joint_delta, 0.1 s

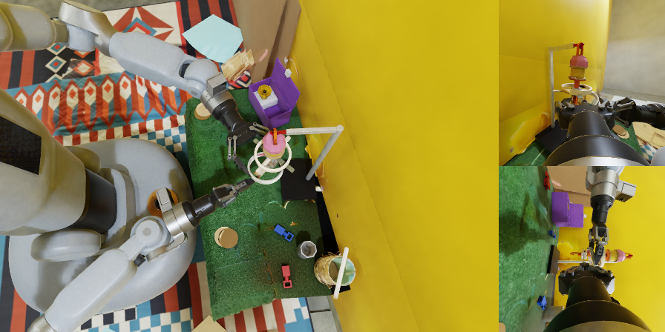R joints -79 67 -5 105 -77 -20 12, 479 -34 148, 95 30 2, -2 0 100, 1. L joints 45 -48 11 -92 -44 -1 35, 508 -15 182, 39 -91 -11, -91 -40 5, 89. Camera 422 -247 848, 7 34 -94, 98 -19 0

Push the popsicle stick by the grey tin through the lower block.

R508506498495498500493499 L500500500500500500500489
